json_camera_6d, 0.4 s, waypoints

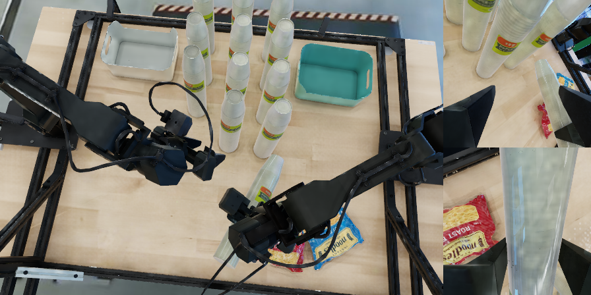R 50 163 751, -37 24 90, -79 -59 -17, 47. L -28 7 723, 70 -4 71, 67 38 -64, 73. Camera 891, 1 -31 -95
{"right": {"position": [0.050, 0.163, 0.751], "rotation": [-0.487, 0.775, -0.404, -0.793, -0.585, -0.168], "gripper": 0.047}, "left": {"position": [-0.028, 0.007, 0.723], "rotation": [0.245, -0.925, -0.290, 0.671, 0.378, -0.638], "gripper": 0.073}}

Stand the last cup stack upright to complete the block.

{"right": {"position": [0.002, 0.164, 0.725], "rotation": [-0.123, 0.935, -0.333, -0.878, -0.259, -0.403], "gripper": 0.003}, "left": {"position": [-0.043, 0.035, 0.699], "rotation": [0.191, -0.935, 0.300, 0.886, 0.033, -0.462], "gripper": 0.074}}
